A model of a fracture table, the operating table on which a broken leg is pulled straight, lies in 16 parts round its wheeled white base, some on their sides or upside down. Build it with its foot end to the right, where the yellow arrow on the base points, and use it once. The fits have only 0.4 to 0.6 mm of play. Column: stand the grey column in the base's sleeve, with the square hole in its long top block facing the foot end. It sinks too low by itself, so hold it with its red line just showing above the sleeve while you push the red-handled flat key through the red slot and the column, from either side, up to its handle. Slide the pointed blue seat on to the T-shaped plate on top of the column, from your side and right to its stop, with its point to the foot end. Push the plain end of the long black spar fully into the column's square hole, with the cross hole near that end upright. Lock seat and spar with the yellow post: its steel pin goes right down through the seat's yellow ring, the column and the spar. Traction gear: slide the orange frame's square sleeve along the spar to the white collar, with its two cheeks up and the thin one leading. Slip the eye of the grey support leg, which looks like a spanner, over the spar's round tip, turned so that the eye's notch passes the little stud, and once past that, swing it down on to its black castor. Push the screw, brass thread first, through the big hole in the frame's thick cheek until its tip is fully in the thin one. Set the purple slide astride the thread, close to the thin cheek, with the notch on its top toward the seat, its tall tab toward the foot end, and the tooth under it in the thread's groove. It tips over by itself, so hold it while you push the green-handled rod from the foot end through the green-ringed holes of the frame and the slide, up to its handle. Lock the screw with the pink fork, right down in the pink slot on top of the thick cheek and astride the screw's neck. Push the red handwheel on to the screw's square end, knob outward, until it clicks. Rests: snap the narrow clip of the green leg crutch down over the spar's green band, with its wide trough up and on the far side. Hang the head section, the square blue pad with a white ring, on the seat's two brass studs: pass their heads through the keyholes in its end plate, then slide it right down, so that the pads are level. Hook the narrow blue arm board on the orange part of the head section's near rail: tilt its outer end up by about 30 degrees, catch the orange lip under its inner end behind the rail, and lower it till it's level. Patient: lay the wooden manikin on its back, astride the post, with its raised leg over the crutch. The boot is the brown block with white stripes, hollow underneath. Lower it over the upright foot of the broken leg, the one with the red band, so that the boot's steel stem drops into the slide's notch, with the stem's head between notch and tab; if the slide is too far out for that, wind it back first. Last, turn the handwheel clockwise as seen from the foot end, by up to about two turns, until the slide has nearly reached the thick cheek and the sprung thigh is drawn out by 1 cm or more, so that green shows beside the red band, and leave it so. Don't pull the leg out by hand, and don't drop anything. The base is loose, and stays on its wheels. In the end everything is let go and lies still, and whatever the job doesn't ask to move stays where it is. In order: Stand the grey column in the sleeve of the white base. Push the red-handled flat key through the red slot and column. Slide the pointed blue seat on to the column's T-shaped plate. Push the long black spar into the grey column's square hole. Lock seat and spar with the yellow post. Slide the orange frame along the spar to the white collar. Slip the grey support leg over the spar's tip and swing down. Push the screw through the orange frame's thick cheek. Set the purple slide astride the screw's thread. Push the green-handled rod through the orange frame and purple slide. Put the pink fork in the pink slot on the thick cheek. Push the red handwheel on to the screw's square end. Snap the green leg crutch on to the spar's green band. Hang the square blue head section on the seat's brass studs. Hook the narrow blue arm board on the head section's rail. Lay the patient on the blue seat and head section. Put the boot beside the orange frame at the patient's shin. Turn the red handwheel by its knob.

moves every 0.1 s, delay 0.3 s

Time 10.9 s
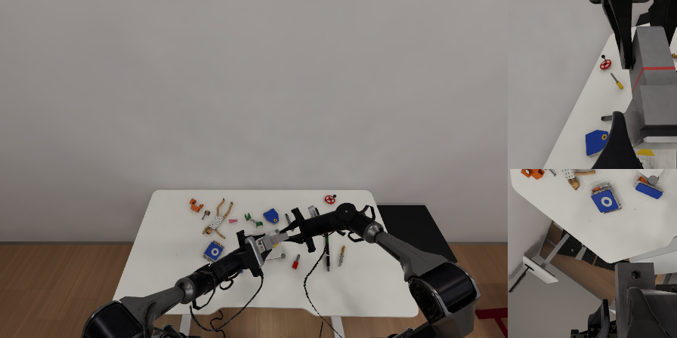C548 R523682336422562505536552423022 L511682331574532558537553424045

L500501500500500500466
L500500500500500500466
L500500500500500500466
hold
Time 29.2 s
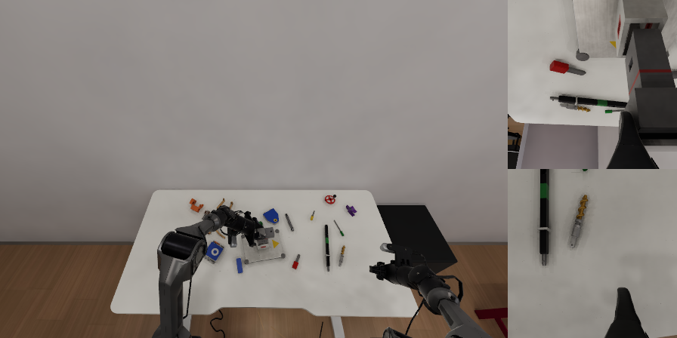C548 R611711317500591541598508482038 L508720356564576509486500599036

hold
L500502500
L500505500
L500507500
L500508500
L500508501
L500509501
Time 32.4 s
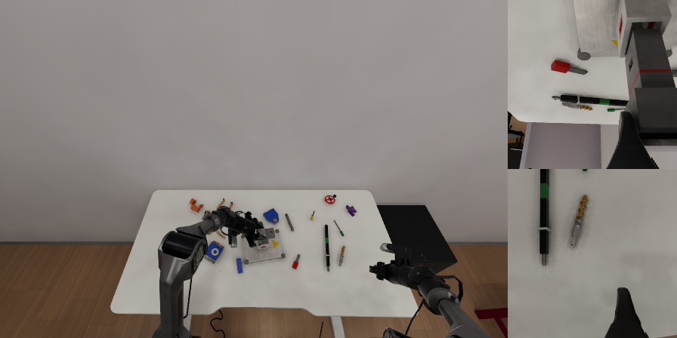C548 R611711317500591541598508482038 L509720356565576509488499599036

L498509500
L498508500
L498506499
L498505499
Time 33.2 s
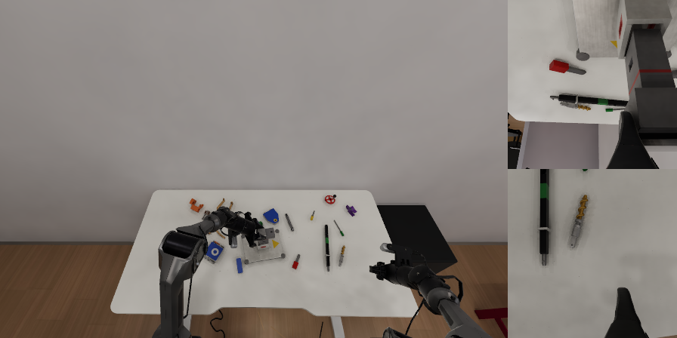C548 R611711317500591541598508482038 L509721356565575509486500599036

L499504499
L499504499
L499503499
L499503499
L499503499
L500503499
L499503499
L499503499
L500502499
L500502499
L500502499
L500502499
L500502499
L500499499
L500496500
L500494500
L501492500
L501490500501500499490
L501489500
L501489500
L500490500
L500490500
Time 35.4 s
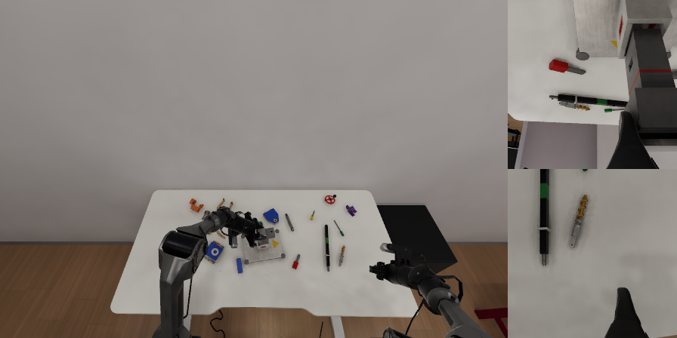C548 R611711317500591541598508482038 L509721357565575509485501599036

L500490500
L501489500
L501490500
L501491501
L502490502
L503491502
L503492501
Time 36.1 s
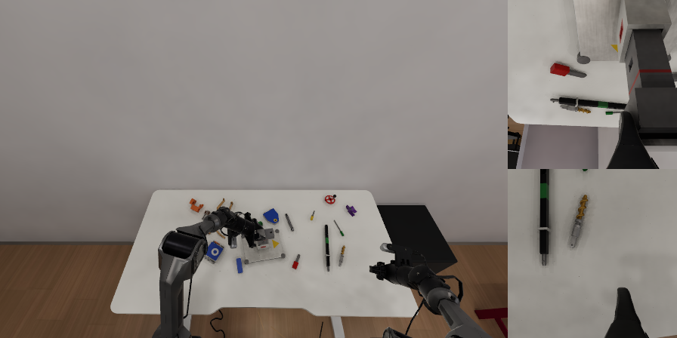C548 R611711317500591541598508482038 L508721356564576509486500599036

L502495501
L502496500
L502497500
L501498501
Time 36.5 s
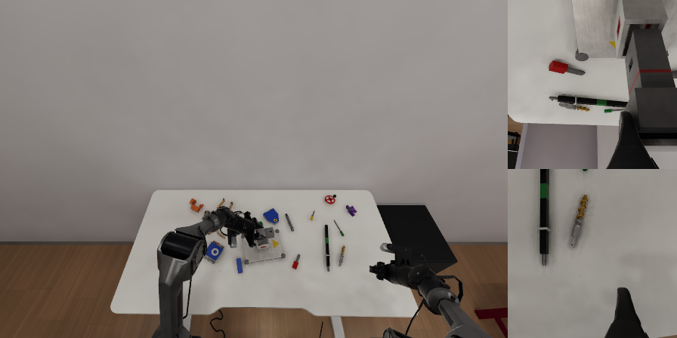C548 R611711317500591541598508482038 L508720356564576510485499599036

L501498501
L501499501
hold
hold
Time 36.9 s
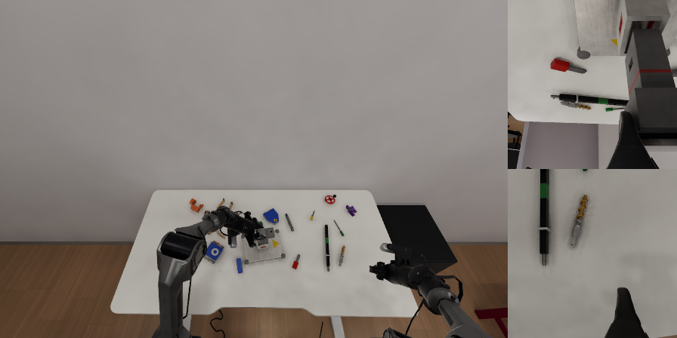C548 R611711317500591541598508482038 L508720356565576509486500599036

L500502501500500501490
L500504500
L500505500
L500508499
L499508499
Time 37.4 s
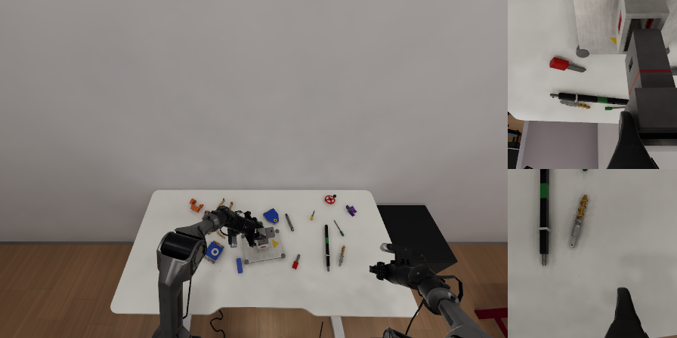C548 R611711317500591541598508482039 L509719356565575510486499599036

L498508499
L497508499
L497508498
L497508497
L499509496
L499509496
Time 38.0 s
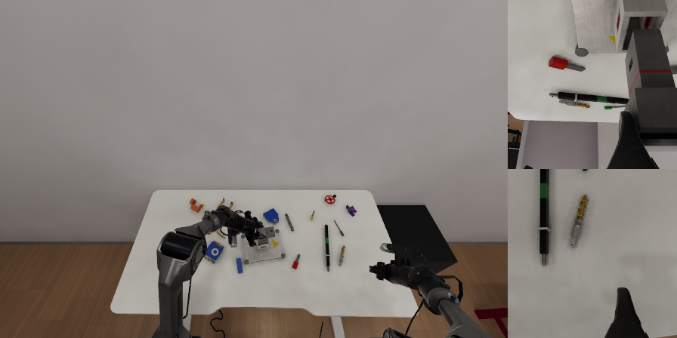C548 R611711317500591541598508482039 L509719357565575510486499599036

L500509496
L500509497
L501509498
L501508499
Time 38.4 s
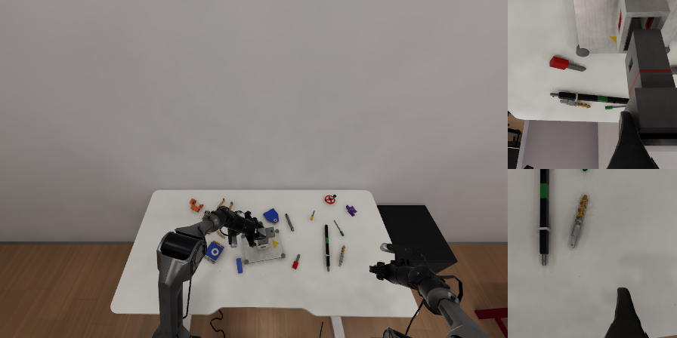C548 R611711317500591541598508482039 L509719356565575510486499599036

L502508499
L501508500
L500508501
L499508502
L498509501
L497509500
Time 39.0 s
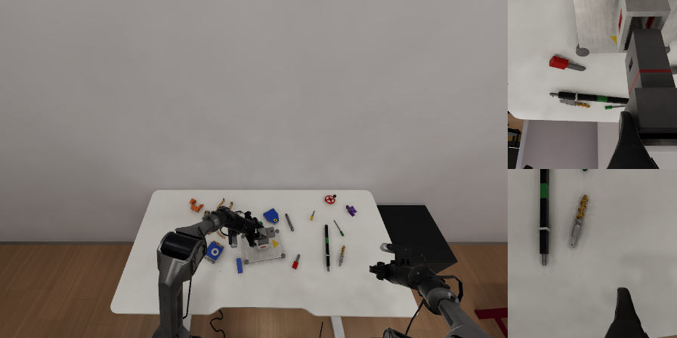C548 R611711317500591541598508482039 L509719356565575510486499599036

L496508499
L495508499
L495508498
L497509497
L497510496
L499511496
L500512497
L499512497
L499511497
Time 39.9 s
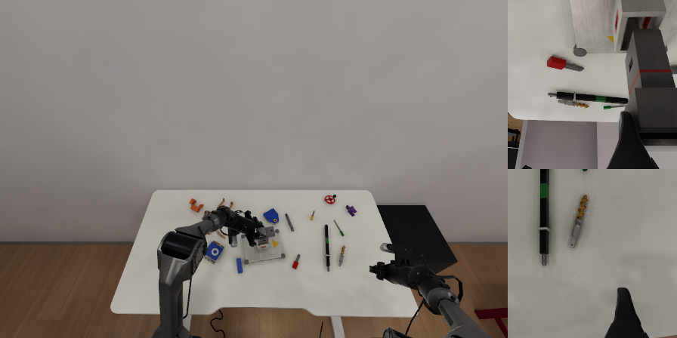C548 R611711317500591541598508482039 L509719357565575510486499599036

L499510497
L498510498
L498510498
L499509497
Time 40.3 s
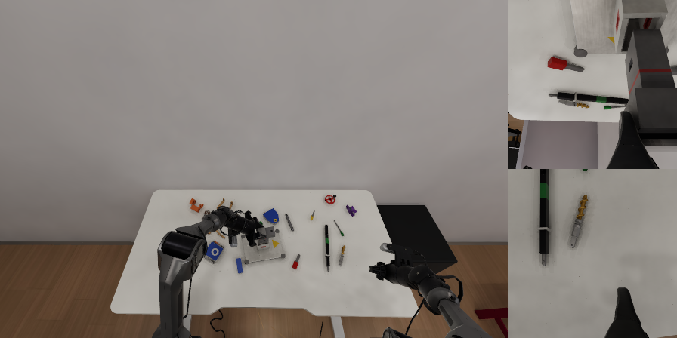C548 R611711317500591541598508482039 L509720357566575510486499599036

L500506498
L499505498
L499505498
L500505498
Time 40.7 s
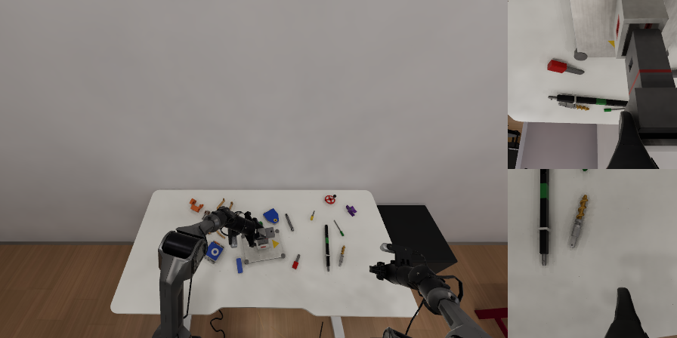C548 R611711317500591541598508482039 L509721357565575510485499599036

L500504498
L500504498
L500504498
L500503498
L500503498
L500503498
L500503498
L500503498
L500503498
L500503498
L500503498
L500501498
L500499499
L500498499
L501497500499500501490
L500497500
L498497500
L498497500
L497497499
L497496499
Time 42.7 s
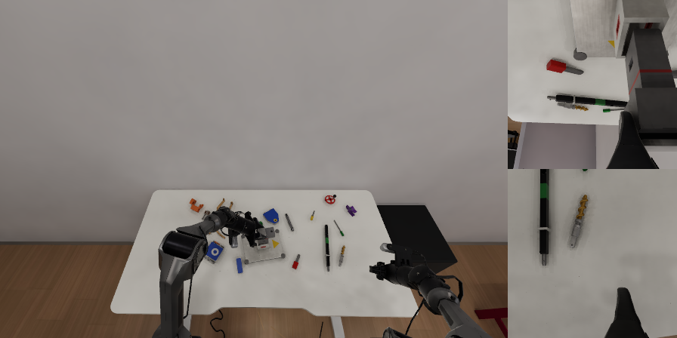C548 R611711317500591541598508482039 L509721357565576510485499599036

L497497499
L497497499
L497496499
L497496499
L497497499
L497497499
L498497500
L499495501
L500495502
L500495502
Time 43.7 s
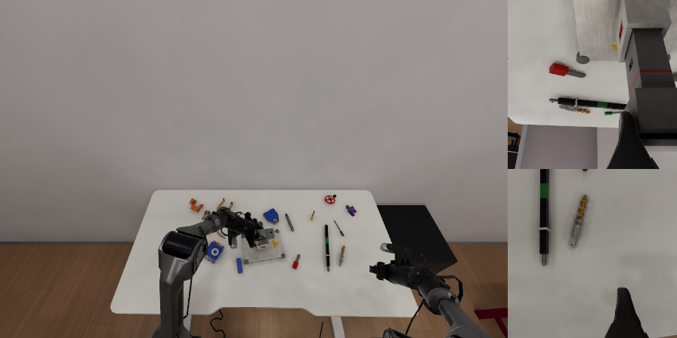C548 R611711317500591541598508482039 L508722356564577510485500599036

L501495501
L501496501
L501496501
L501497501
L501497501
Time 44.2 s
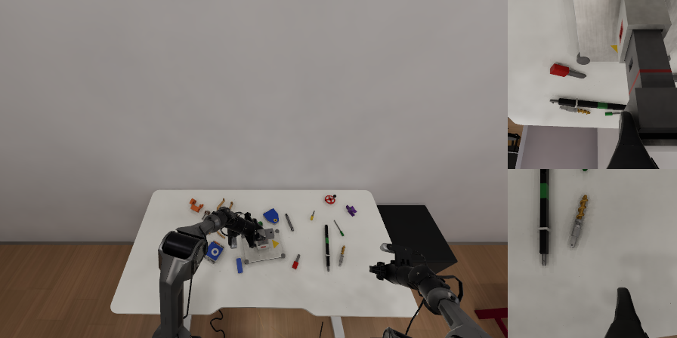C548 R611711317500591541598508482039 L508721356563577509485500599036

L501498501
L501498502
L501499503
L501499503
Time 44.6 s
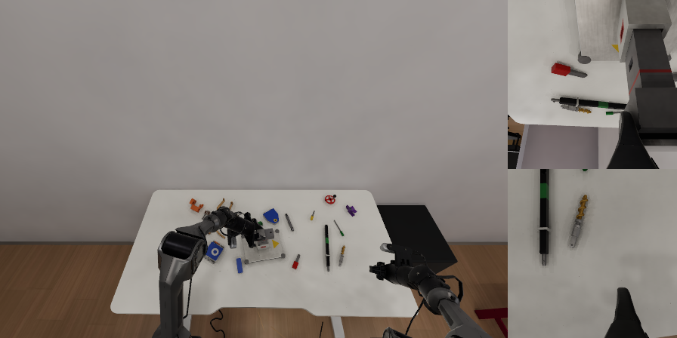C548 R611711317500591541598508482039 L508721356564577509486500599036

L500499502
hold
hold
L500502501
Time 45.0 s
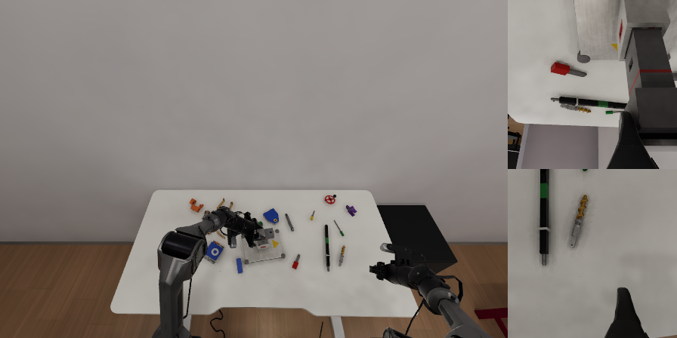C548 R611711317500591541598508482039 L508721356564576509486500599036

L500504501
L500506501
L500509501
L500511501
L500513501
L499511501
L499510500
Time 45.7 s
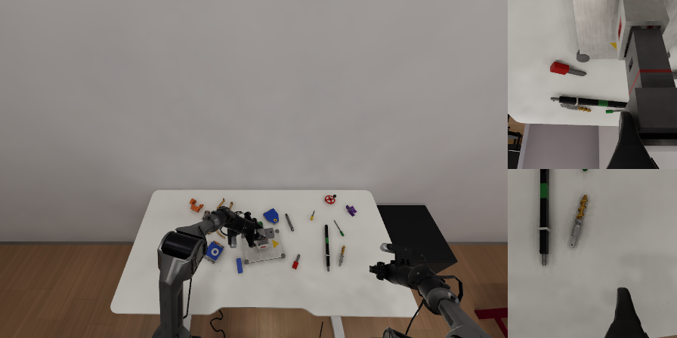C548 R611711317500591541598508482039 L508721356564576509486499599036

L499510500
L499509500
L499510501
L499510500
L499509500
L500508499
L500508500
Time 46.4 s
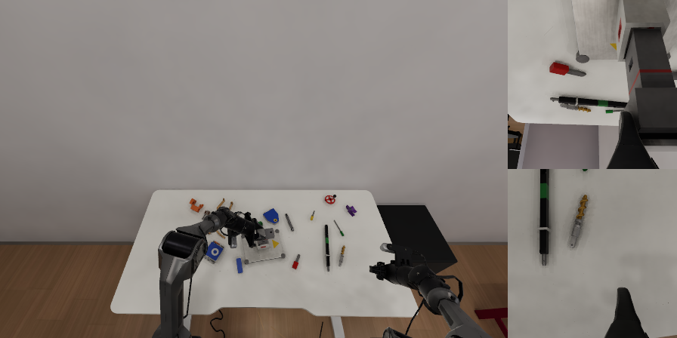C548 R611711317500591541598508482039 L508721356565576509486500599036

L500508500
L500508500
L500508500
L500508500
L500508500
L500508500
L500508500
L500508500
L499508499500499501504
L499508499
L499508498
L499507498500500502500
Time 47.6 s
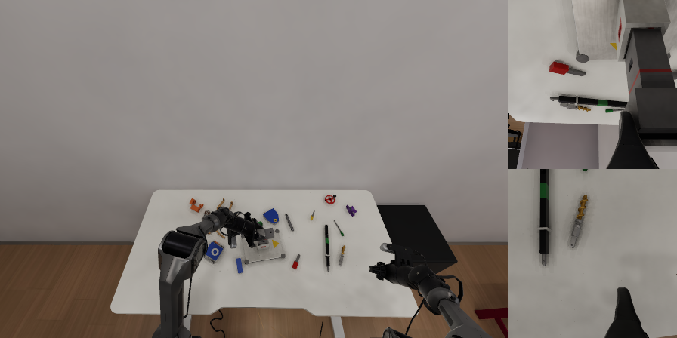C548 R611711317500591541598508482039 L508721356565575509486500599036

L499501498
L498497498
L498498499
L499499499
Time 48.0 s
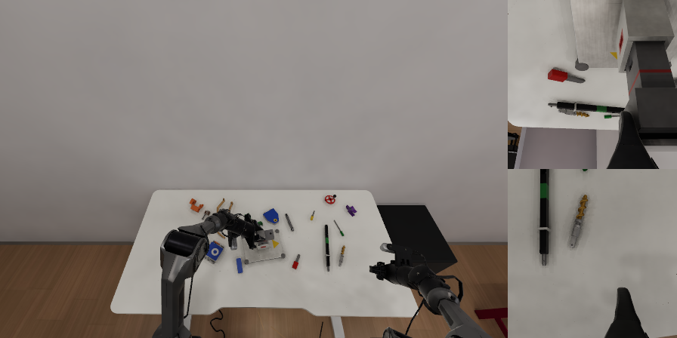C548 R611711317500591541598508482039 L508725356564576510485500599036

L500500500
L500501500
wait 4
L500503500
L500506500
L500509500
L500511501
L500510501
L500509501
L500507501
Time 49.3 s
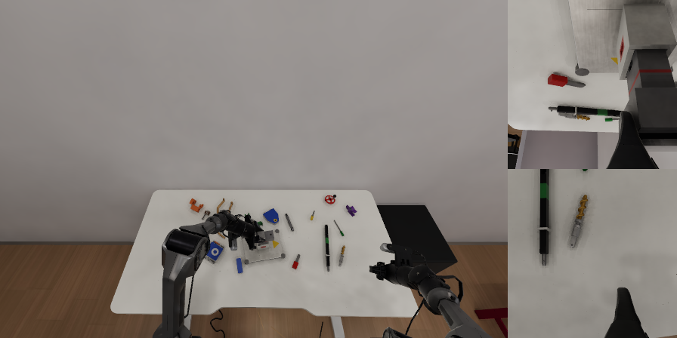C548 R611711317500591541598508482039 L508727356564576510486499599036

L500506501
L500503501
hold
hold
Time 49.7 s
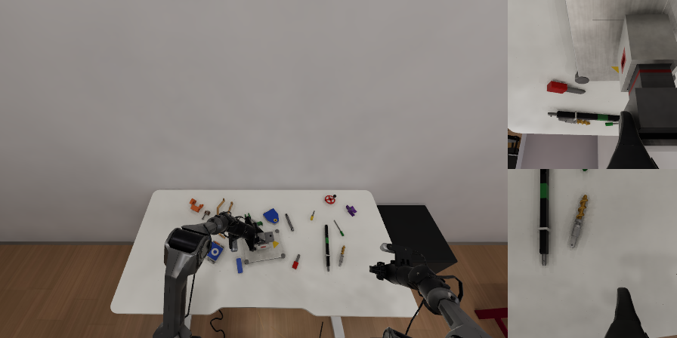C548 R611711317500591541598508482039 L508730356564577510486500599036

hold
R494502502498493498500
R489505503495486497500
R479510505490473494500
R472514507487463491500
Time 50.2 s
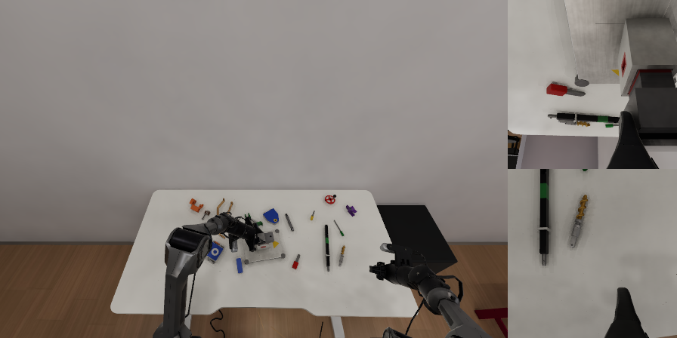C548 R611711316500591541598508482039 L508731356564577510486499599036

R467517506484454488500
R465519505484450486500
R465519505484449484505
R466520505486448482505
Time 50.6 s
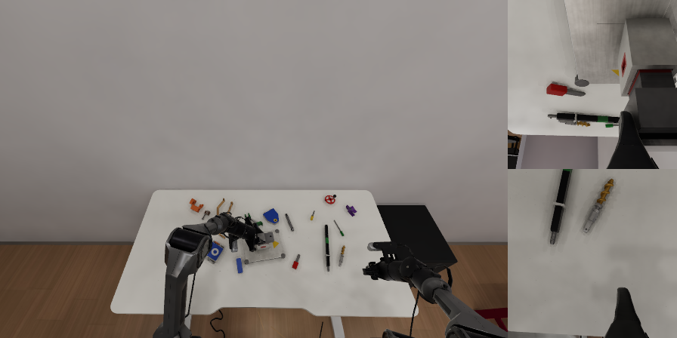C548 R604714318496595531599501511039 L508731356564577510486499599036

R467519506488448481500
R468519506489448480500
R466518508491448479500
R465518508492448479500
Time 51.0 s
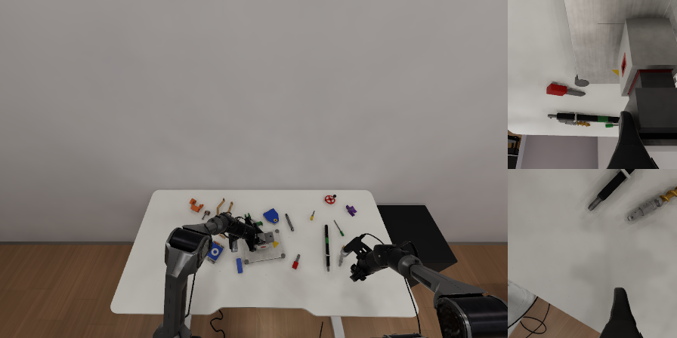C548 R593720320500599514576491565043 L508731356564577510486499599036

R461518509494448478506
R459518510496448478506
R453517509499448478505
R449516509501447478500
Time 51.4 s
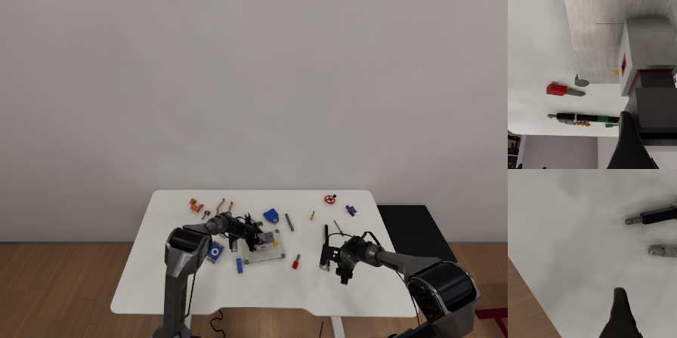C548 R581726324515598509525487596044 L508731356564577510486499599036

R443515506504447478500
R439515504506447479500
R439514499508451481500
R440513496508456483500
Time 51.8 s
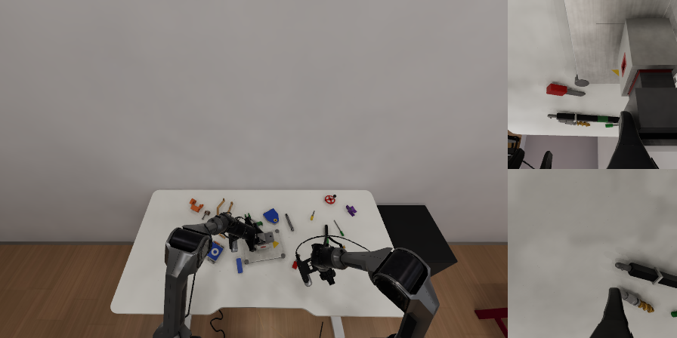C548 R564731327528593521464490593050 L508731356564577510486499599036

R455513498507467487500
R469515502506477491500
R487514506504488494500
R497514508503494496500
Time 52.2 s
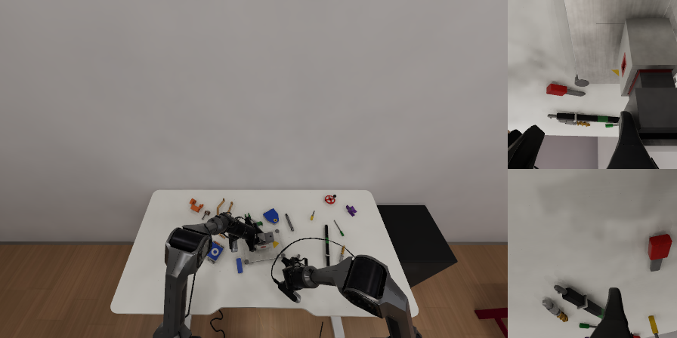C548 R544737326527586543420495560050 L508731356564577510486499599036

R501510507502498498500
R501508506
R500506504
R500504503
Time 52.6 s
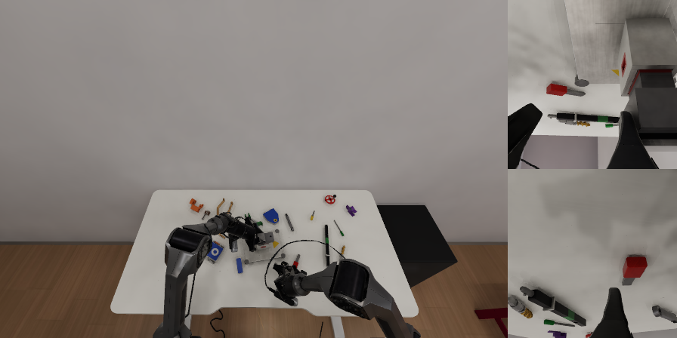C548 R539741327526583550411499546050 L508731356564577510486499599036

R500502502
R500502502
R500502502
R500502502
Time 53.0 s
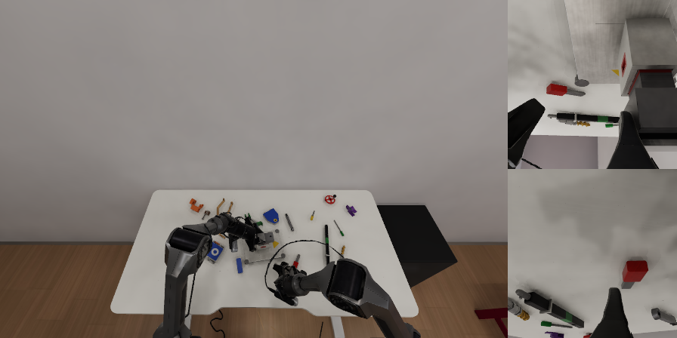C548 R539742328525582551411499546050 L508731356564577510486499599036

R500501502
hold
hold
hold
hold
